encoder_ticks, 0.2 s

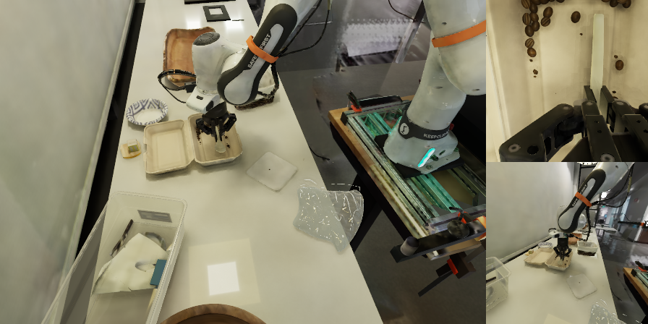R joints -23 35 1 -113 -2 148 -110, 556 -229 36, -2 0 -100, -100 3 2, 12. Camera 651 474 716, -17 -64 -75, -97 25 0
1786,2446,2056,757,2029,3737,802,12

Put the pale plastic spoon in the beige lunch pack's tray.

1778,2475,2063,785,2033,3748,785,32
